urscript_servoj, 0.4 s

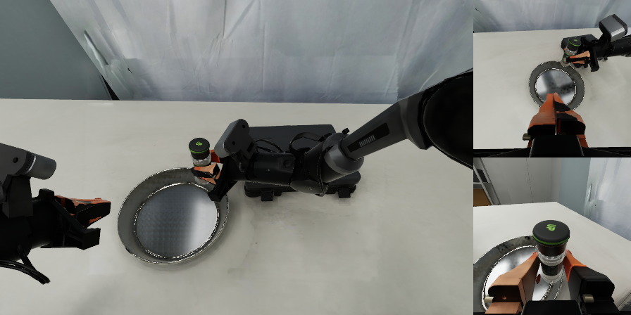R joints 31 118 -50 -47 -52 21, 333 62 110, 34 88 -33, 94 -35 1, 41. L joints -25 41 -14 5 16 -16, 189 201 164, 66 -38 -65, -37 -92 16, 1. Camera -6 -19 485, 69 2 -72, 2 -100 -1
servoj([0.5347, 2.0559, -0.8720, -0.8212, -0.8994, 0.3647]) # right
rq_move(151) # right
servoj([-0.4401, 0.7235, -0.2364, 0.0899, 0.2776, -0.2839]) # left
rq_move(253) # left

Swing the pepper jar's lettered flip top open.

servoj([0.6440, 2.1325, -0.9130, -0.8048, -0.9141, 0.3400]) # right
rq_move(255) # right
servoj([-0.5464, 0.9187, -0.3028, 0.1071, 0.2887, -0.3809]) # left
rq_move(255) # left
